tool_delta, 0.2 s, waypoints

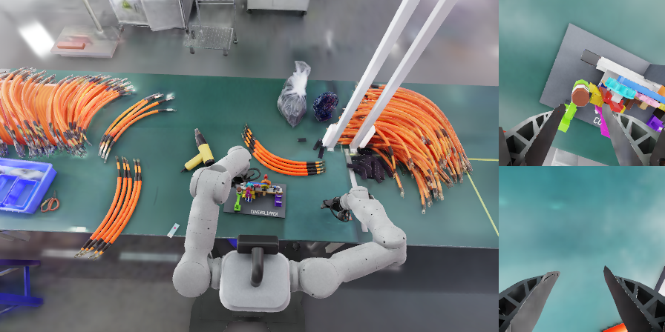R 438 1350 490, -31 93 18, -95 -31 0, 59. L -34 1237 567, -1 100 -4, 94 2 33, 48. Camera 1395, 1 88 48, 100 -1 0

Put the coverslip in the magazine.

R514432473519512493499 L500500500500500500501
